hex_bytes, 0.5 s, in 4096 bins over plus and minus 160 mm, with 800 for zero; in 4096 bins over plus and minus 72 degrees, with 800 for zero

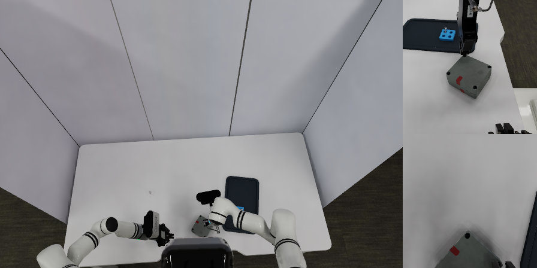R 45 1333 299, -3 99 12, 98 0 20, 13. L -138 1317 238, 62 79 4, 6 0 -100, 6. Camera 1401, 0 87 49, 100 0 0

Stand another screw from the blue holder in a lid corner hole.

83CB1979485181A65CAA0800800800800800800FFF
